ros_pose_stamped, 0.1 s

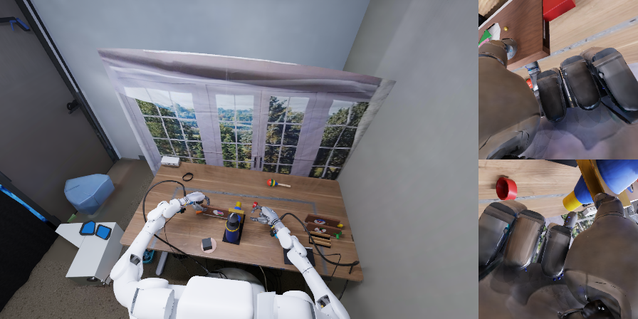R 527 -117 147, 12 76 -64, -99 16 0, 31, tips -45 -148 227, -42 -187 226, -17 -148 123, 4 -150 118, 19 -160 112. L 573 166 125, -4 -40 -92, 99 -14 2, 10, tips -63 150 220, -64 169 221, -34 144 124, -13 145 122, 3 152 113. Camera -98 -29 1280, 69 1 -72, 5 -100 4
right_pose: {position: {x: 0.5266, y: -0.1173, z: 0.1468}, orientation: {x: -0.589, y: 0.688, z: 0.275, w: 0.323}}
right_gripper: {position: 0.0306}
right_thumb: {thumb_x: -0.0453, thumb_y: -0.1483, thumb_z: 0.2265}
right_index: {index_x: -0.0417, index_y: -0.1867, index_z: 0.2262}
right_middle: {middle_x: -0.0166, middle_y: -0.1485, middle_z: 0.1227}
right_ring: {ring_x: 0.0037, ring_y: -0.1499, ring_z: 0.1177}
right_little: {little_x: 0.0189, little_y: -0.1601, little_z: 0.1119}
left_pose: {position: {x: 0.5729, y: 0.1660, z: 0.1251}, orientation: {x: 0.742, y: 0.639, z: -0.147, w: 0.141}}
left_gripper: {position: 0.0096}
left_thumb: {thumb_x: -0.0629, thumb_y: 0.1504, thumb_z: 0.2198}
left_index: {index_x: -0.0639, index_y: 0.1688, index_z: 0.2208}
left_middle: {middle_x: -0.0343, middle_y: 0.1438, middle_z: 0.1243}
left_ring: {ring_x: -0.0128, ring_y: 0.1454, ring_z: 0.1222}
left_little: {little_x: 0.0034, little_y: 0.1523, little_z: 0.1133}

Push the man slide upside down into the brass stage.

right_pose: {position: {x: 0.5267, y: -0.1176, z: 0.1468}, orientation: {x: -0.589, y: 0.688, z: 0.275, w: 0.323}}
right_gripper: {position: 0.0330}
right_thumb: {thumb_x: -0.0451, thumb_y: -0.1487, thumb_z: 0.2264}
right_index: {index_x: -0.0414, index_y: -0.1860, index_z: 0.2260}
left_pose: {position: {x: 0.5716, y: 0.1612, z: 0.1309}, orientation: {x: 0.743, y: 0.640, z: -0.141, w: 0.135}}
left_gripper: {position: 0.0000}
left_thumb: {thumb_x: -0.0629, thumb_y: 0.1503, thumb_z: 0.2198}
left_index: {index_x: -0.0637, index_y: 0.1685, index_z: 0.2207}
